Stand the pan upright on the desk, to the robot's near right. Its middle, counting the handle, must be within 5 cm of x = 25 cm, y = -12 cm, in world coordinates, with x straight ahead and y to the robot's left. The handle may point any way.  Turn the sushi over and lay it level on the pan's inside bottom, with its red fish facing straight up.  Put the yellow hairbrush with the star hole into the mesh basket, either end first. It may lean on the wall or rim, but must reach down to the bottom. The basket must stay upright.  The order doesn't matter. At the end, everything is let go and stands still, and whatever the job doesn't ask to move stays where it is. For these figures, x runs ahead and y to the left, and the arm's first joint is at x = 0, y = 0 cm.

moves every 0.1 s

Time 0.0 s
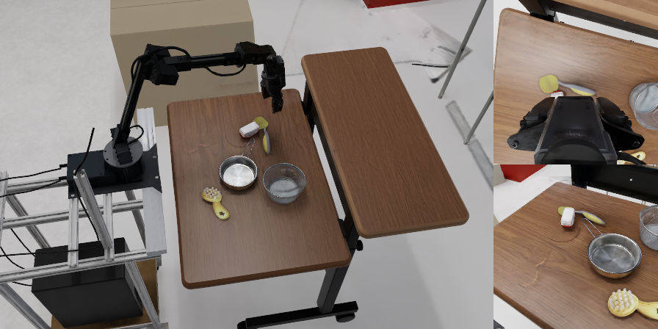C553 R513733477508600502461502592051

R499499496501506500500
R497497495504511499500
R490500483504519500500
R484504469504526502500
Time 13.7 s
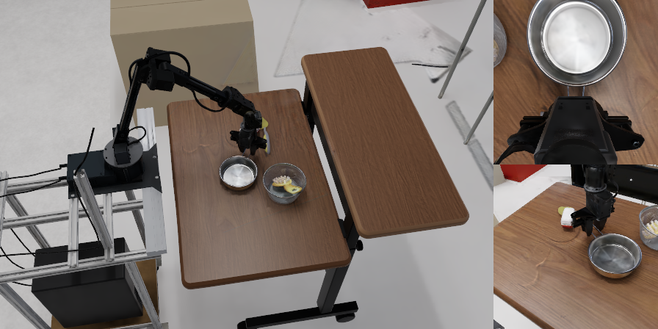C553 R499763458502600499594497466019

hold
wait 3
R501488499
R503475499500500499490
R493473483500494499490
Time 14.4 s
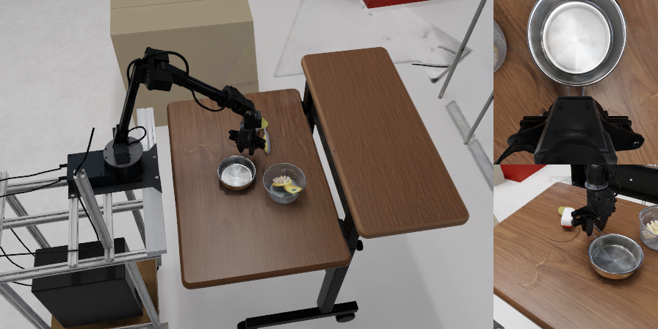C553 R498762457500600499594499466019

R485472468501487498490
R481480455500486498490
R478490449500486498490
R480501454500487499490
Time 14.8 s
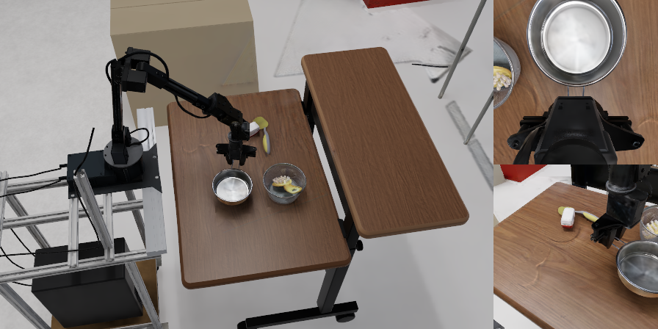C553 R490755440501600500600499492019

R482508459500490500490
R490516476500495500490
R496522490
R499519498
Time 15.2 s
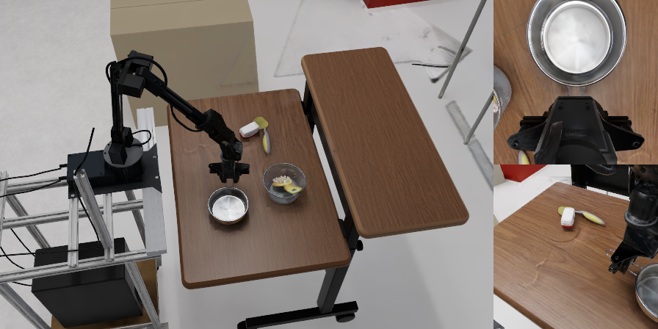C553 R487761432502600500600498498019

R497515501500498502490
R500506501
R502501500
hold
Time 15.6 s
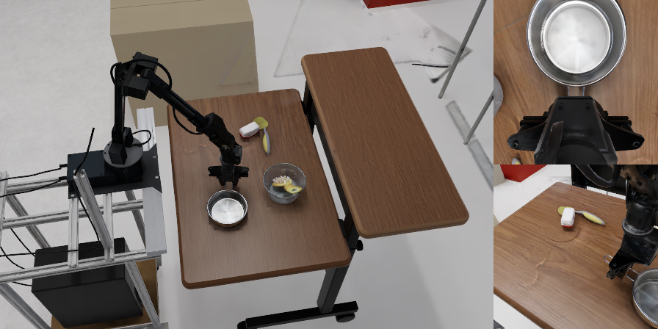C553 R486763432501600500600499499019

hold
R501501500500499500514
R501501500500499500512
R501501500500499500508
hold
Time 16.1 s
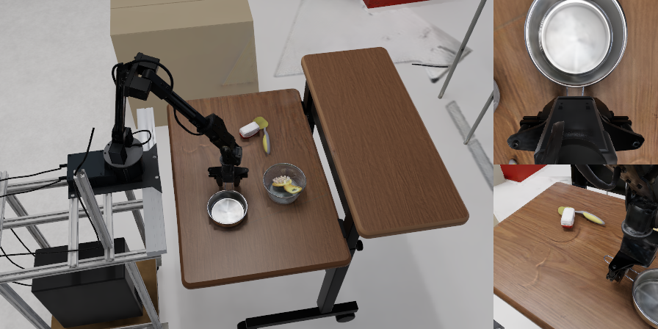C553 R486764432500600500600500500030

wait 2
R502487499499501499500
R502476498
R503470510503505494500
R506468522507510489500
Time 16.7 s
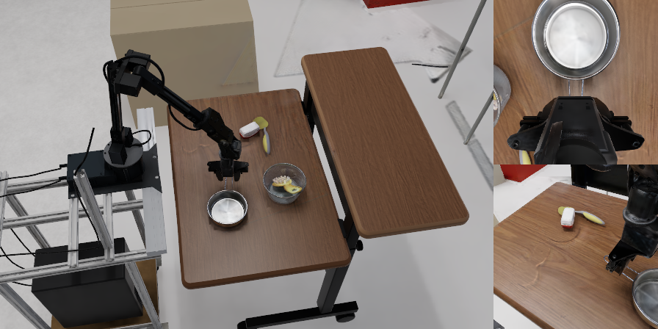C553 R487757433506600503600494494030

R507474534514518484500
R507482542519522480500
R504491542520521483500
R503495540520518486500
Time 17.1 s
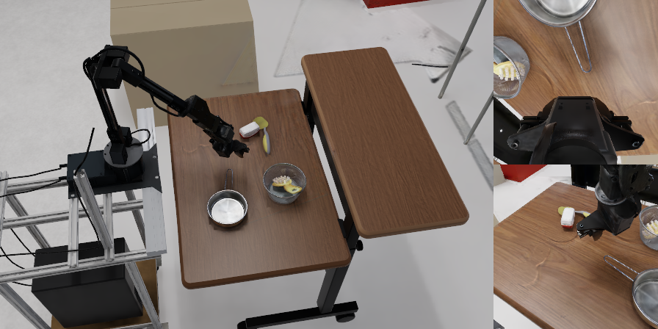C553 R491749448535591523588476458030

R502499534517514489521
R499503528514510493521
R499504523512507496511
R499505520510506497500
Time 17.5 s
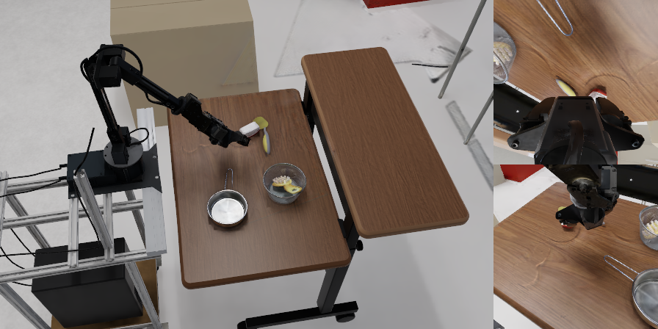C553 R493749457550580533577476441050

R499504518509505497500
R497505517509504498500
R498505517510504498500
R498505517510504498500
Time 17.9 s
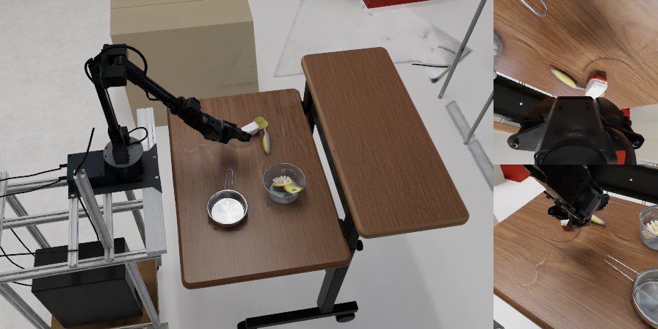C553 R494749463559571538569480431050

R498505519511504498500
R498505520512504498500
R500506521513504497500
R500507521513504496500
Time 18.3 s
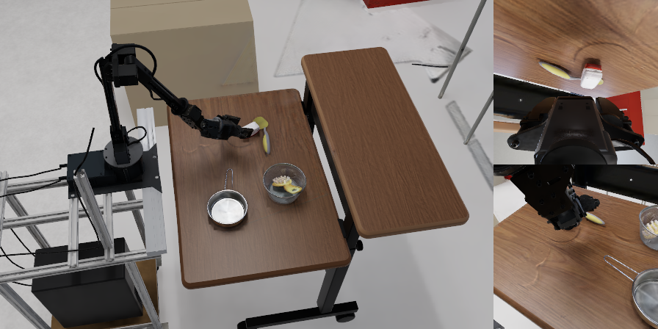C553 R496751469568559544560489421050

R500509520513504497500
R501510520512503497500
R501511516507501498500
R501512513503499499500
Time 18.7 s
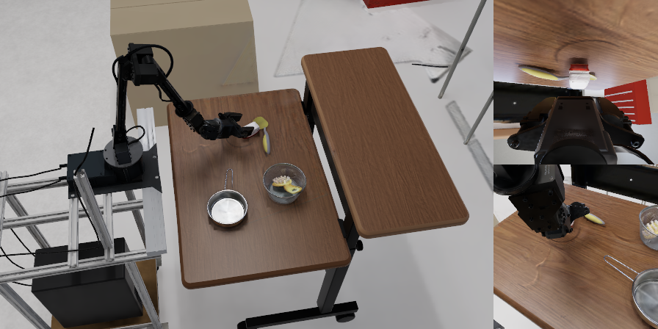C553 R497754475572551547556498417050

R501506509
R499502506
R501497504
R502497504
R501498504
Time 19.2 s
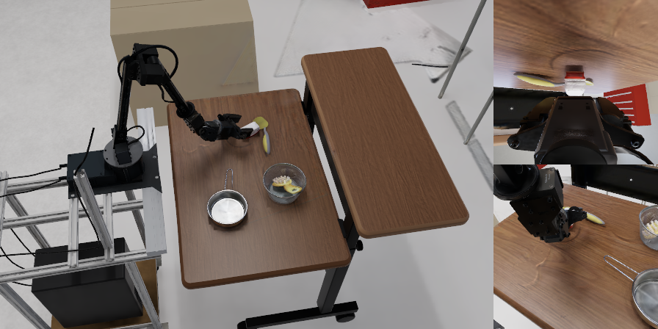C553 R496757476571551548557499418050

R501497504
R501497503
R501499501
hold
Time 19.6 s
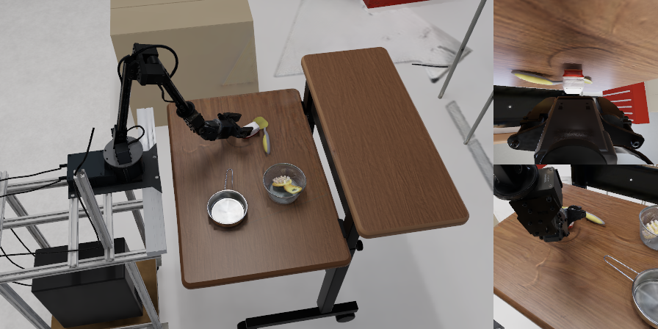C553 R496756476571550549557499418050

hold
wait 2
R503507501
R505514503
R505520503
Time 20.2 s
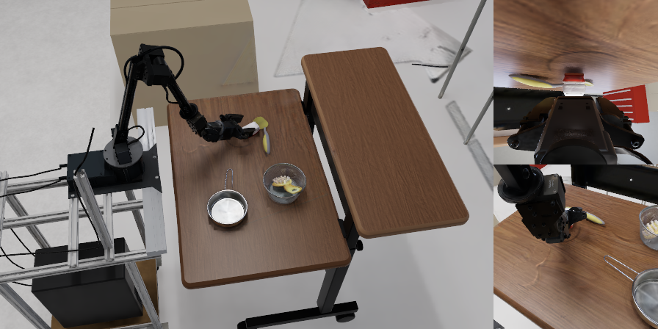C553 R498759477572549549557499418050

R504522503
R502518502
R502513502
R501507501
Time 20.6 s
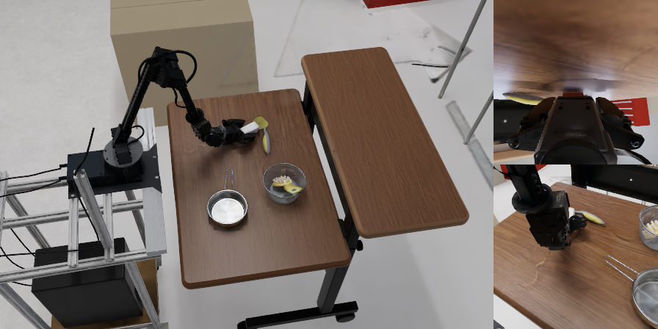C553 R499765478571550549557499418050

R500502500
R500500500500500500460
R500500500500500500460
R500500500500500500464
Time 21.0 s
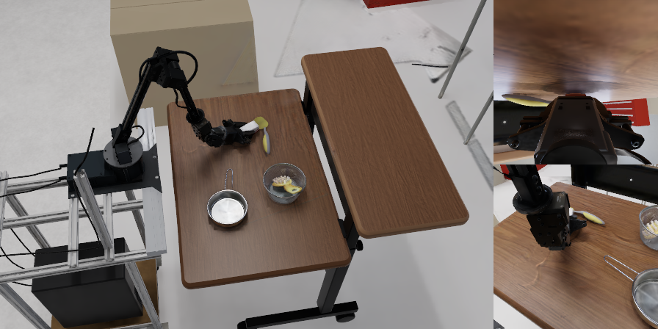C553 R499766478571550549557499418026

R500500500500500500475
R500500500500500500475
R500500500500500500475
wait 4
R499491498
R499481496500501501490
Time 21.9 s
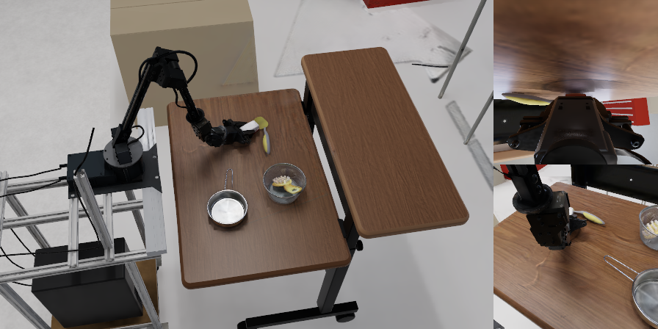C553 R499765478571550549557499418025

R501476490492494497490
R505473483485487492490
R504479476478481489490
R505484472474479487490
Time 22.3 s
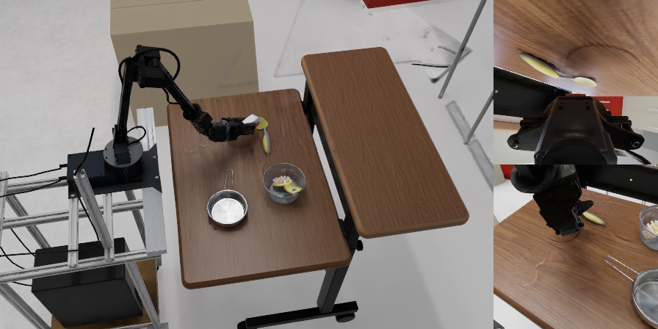C553 R500755475565554554574475437025

R505488471474478487490
R506488471475476485490
R505489470477475485490
R504490470478474485490
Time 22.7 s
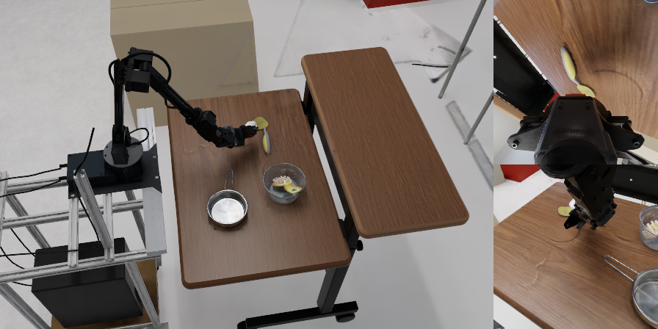C553 R500752468554561558582448477025

R503492470479473484490
R502493471480472484490
R500496470482472485490
R499498470483471485490
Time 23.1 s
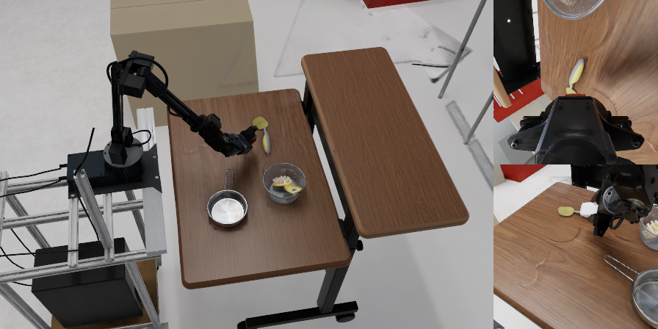C553 R500749458541567562561429536025

R498499469485471484490
R498497470486470484490
R497499469488470484490
R497499469489469483490
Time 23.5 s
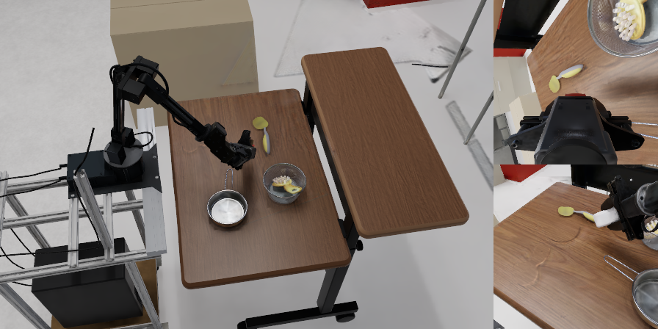C553 R498747449527570566515429569025

R495500469490469484490
R493500470492469484490
R493500470493469483490
R492501470494469483490
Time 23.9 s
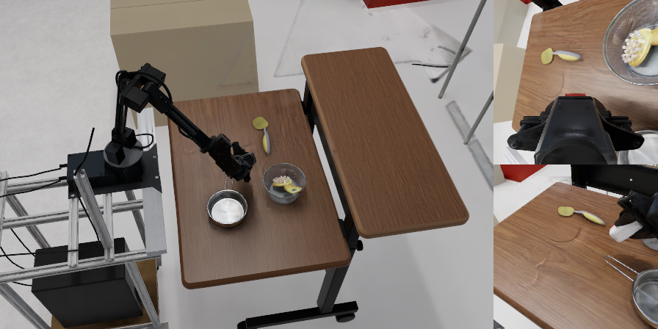C553 R495746441514572568467438572025

R491502470496469482490
R491502470498469482490
R489503470499469483490
R489504471500469483490
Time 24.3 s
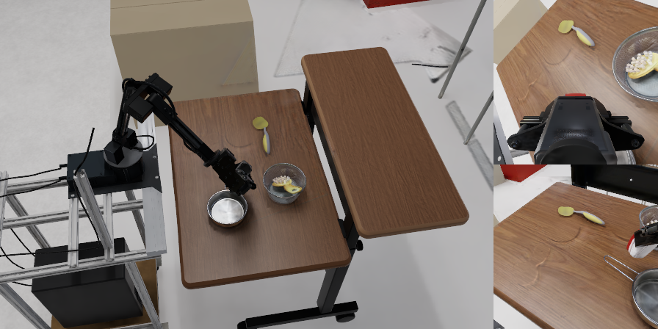C553 R490747429498572570417460539025

R488504471502469482490
R488505472503470482490
R488506473504473484490
R488506476505474485490
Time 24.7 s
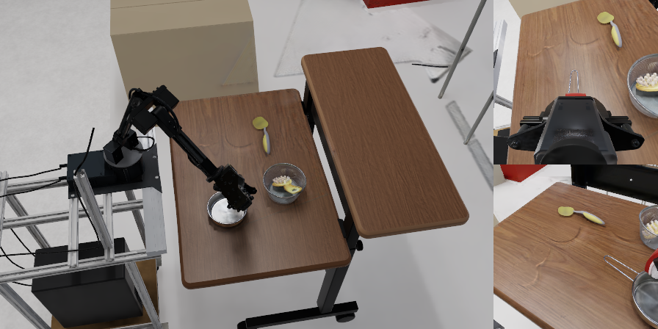C553 R486748420486570570401486494025

R490507480504479488490
R491508483504484491490
R493511486502492495490
R495513487499498499490
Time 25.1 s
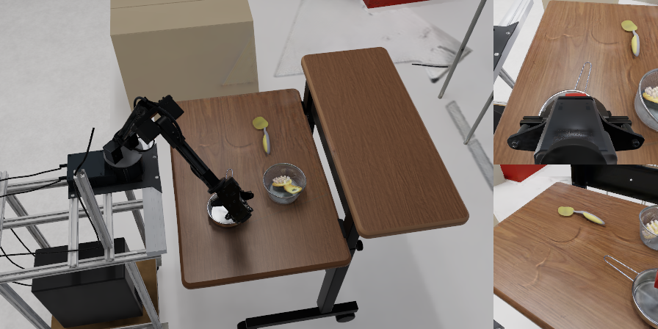C553 R483751415480568571404499473025

R496509491
R497504494
R498502495
R498502495
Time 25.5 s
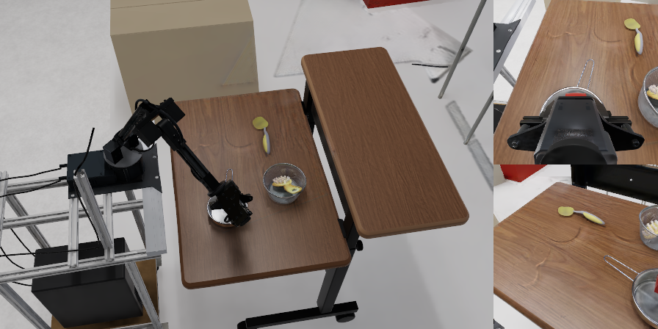C553 R483752414479567571404499472025

R497502495
R498501496
R499501498
hold
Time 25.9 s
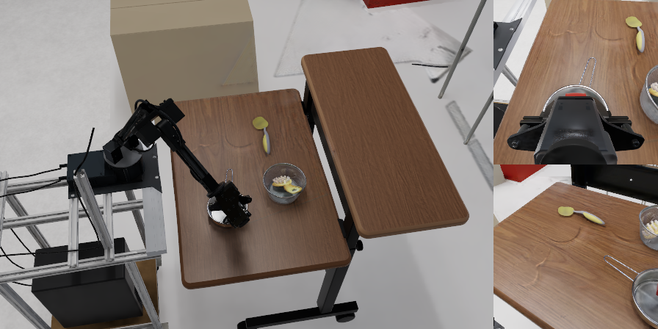C553 R482753413479568570404498472025

hold
R500508501
R499515503
R498518503
R498518503
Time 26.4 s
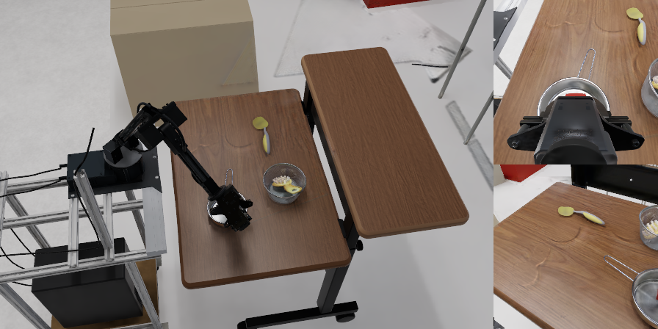C553 R483757412480570569404500473025

R498514504
R498511504
R498506504
R498503504
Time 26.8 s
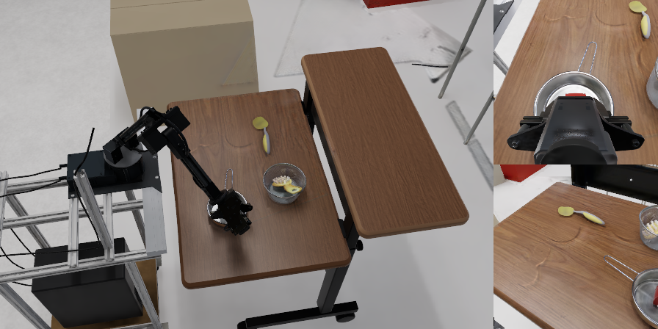C553 R483761412480570569404499473025

R498501503
R498501504
R499501504
R498501504
R498501503
R499501502
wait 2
R500500501501500500527
R500501501501500501527
R500500501501500501521
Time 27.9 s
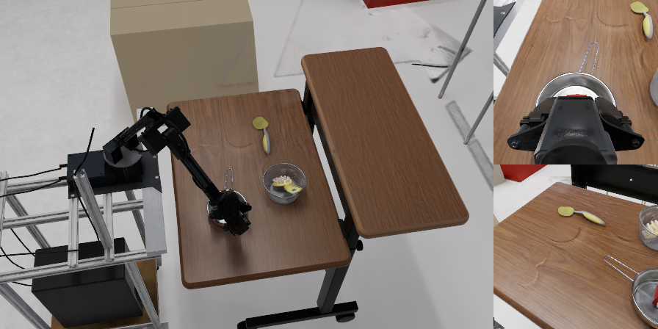C553 R482761413479569570404498473047

hold
R501498499
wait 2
R502492499497500498500
R502485500493499497500
R502486500484499495500
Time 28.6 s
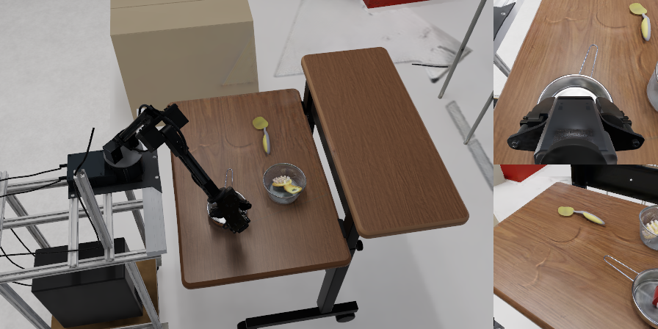C553 R482759413481573566404499473050

R501490500475499493500
R500492503471499491500
R500492504468499490500
R500492504467498490500
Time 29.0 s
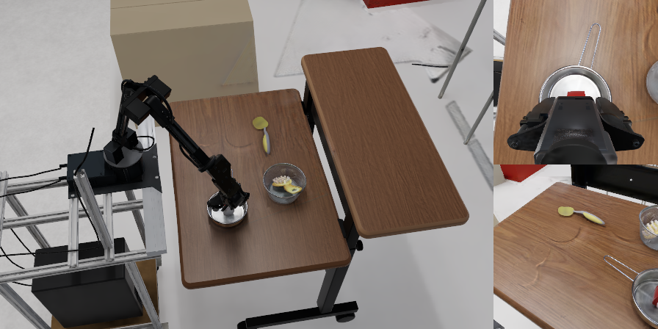C553 R483757412491595529403499475050

R500492505467497490500
R501493506469497491500
R501494506471497491500
R501496506475497492500
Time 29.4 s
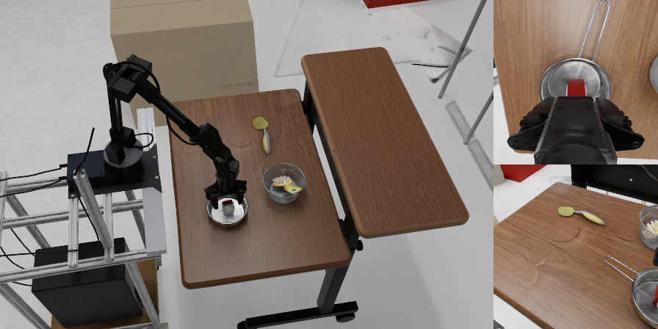C553 R483756412502599484403498477050

R501497507479497494500
R501497506481497495500
R501498506482496495500
R499501505484497497500
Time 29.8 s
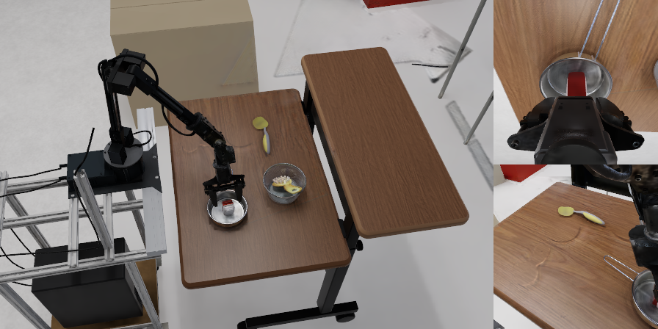C553 R483755412509590456403499477050

R498504504485497499500
R498503504487498499500
R499503504490497499500
R498503503492498500500
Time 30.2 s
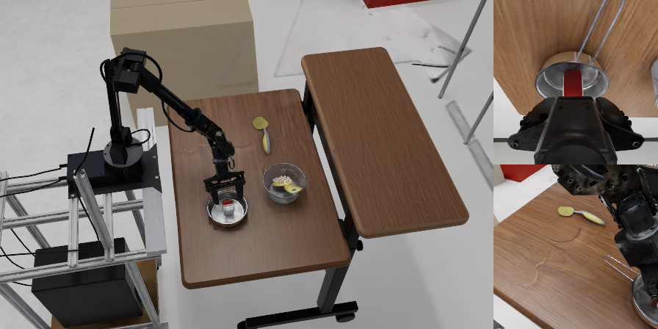C553 R483755413515581443403500475050

R499503502495499500500
R499502502497499500500
R498501501
R498501500
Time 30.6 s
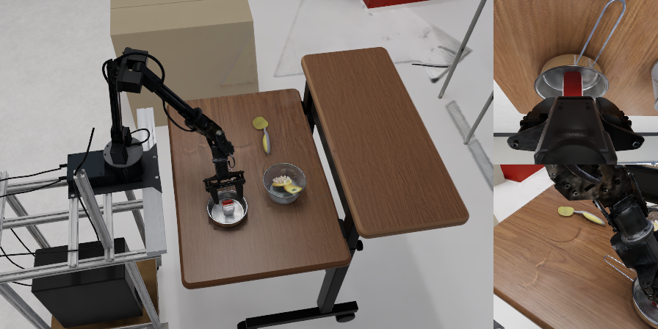C553 R483756413516579441403500475050

hold
hold
hold
hold
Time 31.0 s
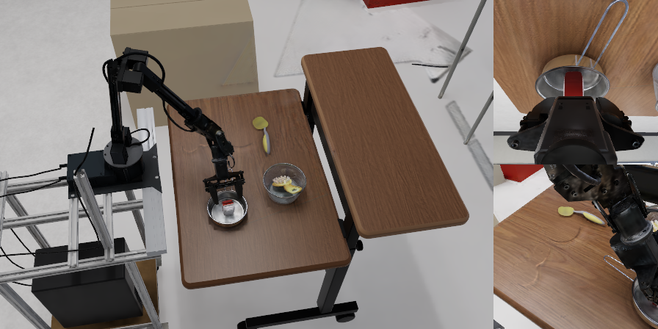C553 R483756413515579440403500475050

hold
hold
R499505497
R499511495501501500500
R499514495
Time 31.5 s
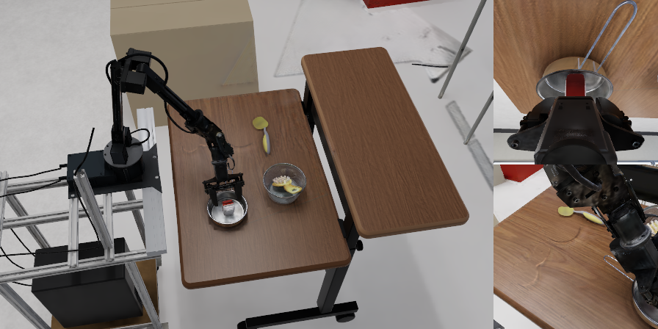C553 R483758413514578439403498475050

R499515495
R499512496
R499509496
R501504497
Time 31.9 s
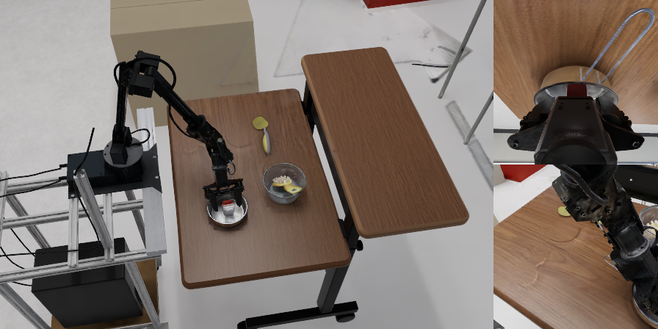C553 R482762412514578439403497475050

R500502498
R501501499501501499460
R501501499501501499460
R501500499501501499464
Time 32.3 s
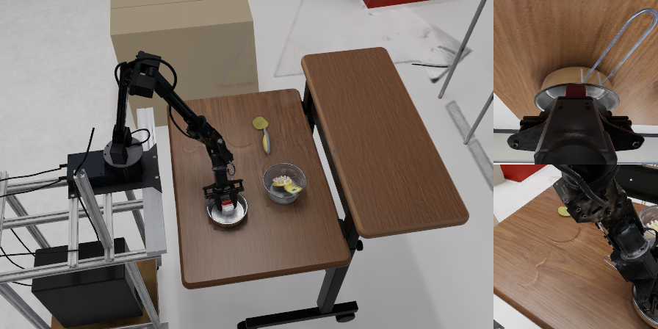C553 R482762412514578439403497475026

R501500499501500500474
R501500499501500500475
R501500499501501499475
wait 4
R501495500502500500490
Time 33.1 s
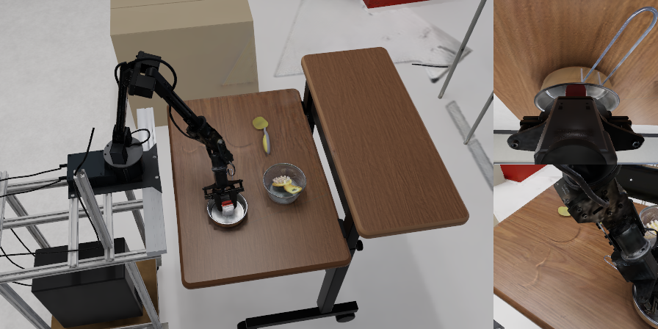C553 R482762411514578439403497474026

R503490501504501499490
R504490501508502499490
R505493501511500500490
R506493499512501500490
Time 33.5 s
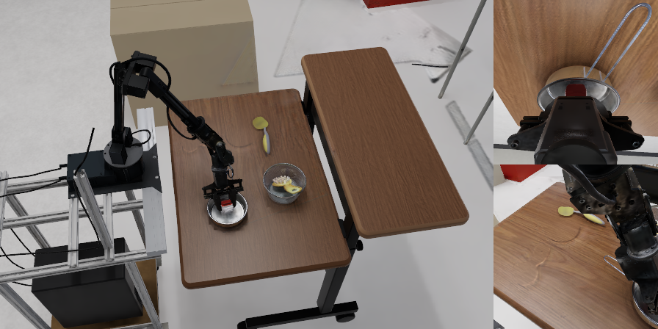C553 R482762412510586450404495473026

R504493498512502500490
R503494498512502501490
R501495498512502503490
R501497498514502504490
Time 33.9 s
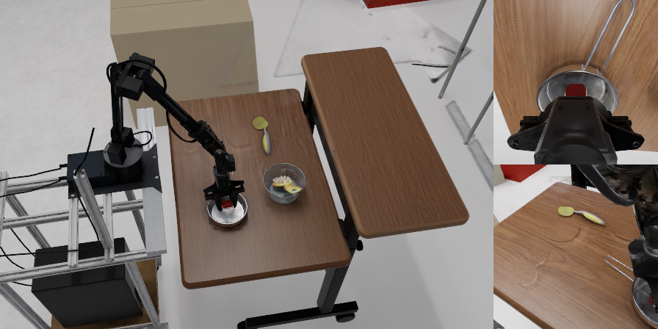C553 R482761412506595468404497472026

R500500499515501504490
R499500499517502505490
R500499500519502506490
R501500500523502506490
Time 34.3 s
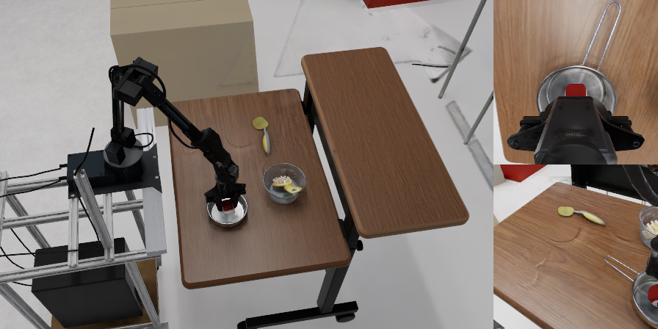C553 R482761412500599489404497472026

R501501500527502507490
R500503499527502508490
R500505498527501507490
R500505499525501507490
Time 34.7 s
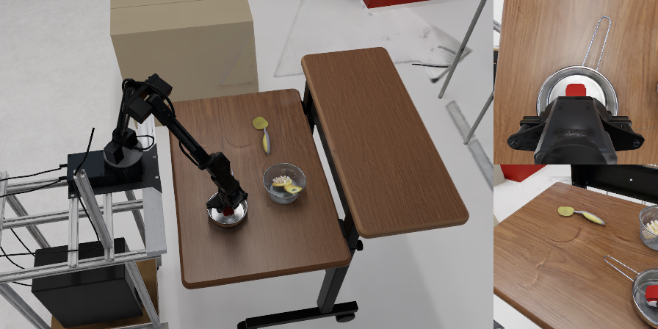C553 R482763413488594531404497472026

R501505499522501506490
R502504500518501504490
R501504501515501504490
R501506501509500503490
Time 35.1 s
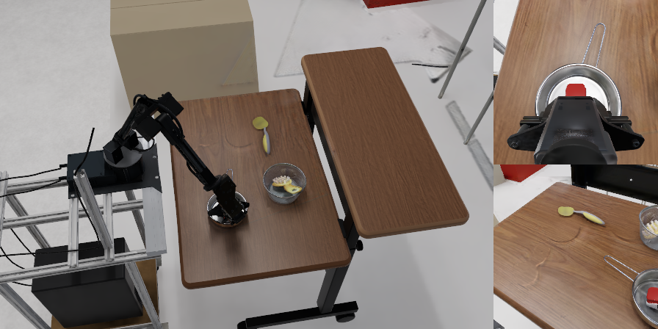C553 R482764412484585550404498473026

R502508501504499501490
R501505503
R501504503
R500504503
R501503503
R500504503
R500504503
R501503502
R501503503
R500504503
R501504503
R501504503501499500514
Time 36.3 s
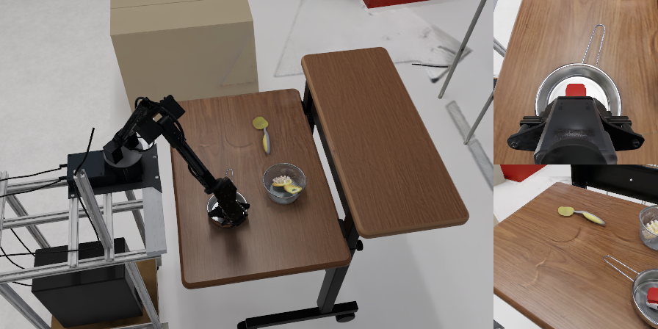C553 R482764412483583553404498473026

R501503502501500500513
R500504503501500501510
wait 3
R499485498499500500500
R498472496
